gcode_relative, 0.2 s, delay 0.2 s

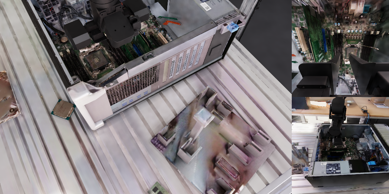R 353 102 104, -2 0 -100, -89 -46 1, 22. Camera 411 -284 554, 3 45 -89, 100 -7 0

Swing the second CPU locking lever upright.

G91 G1 X1.5 Y0.1 Z-10.8 A0.0 B0.0 C0.0 S21.9
